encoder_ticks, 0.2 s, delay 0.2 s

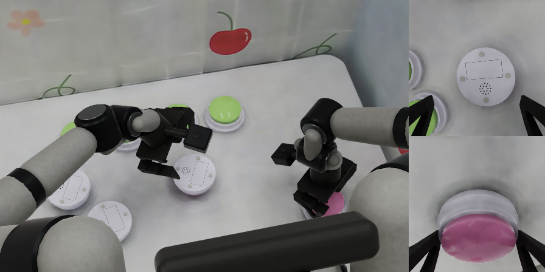R joints -52 47 -80 -89 63 64 1, 322 -263 34, -14 -13 -98, 65 -76 1, 78. L joints -39 35 -56 -95 -16 3 -61, 442 0 104, -4 -45 -89, -84 51 -22, 90. Camera -176 86 1109, 54 -11 -83, -21 -98 0
1456,2587,1133,1030,2764,2778,2059,78,1606,2449,1409,961,1863,2083,1353,90

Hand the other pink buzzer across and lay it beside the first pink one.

1402,2612,1147,977,2784,2784,1985,37,1663,2514,1473,959,1964,1976,1394,90
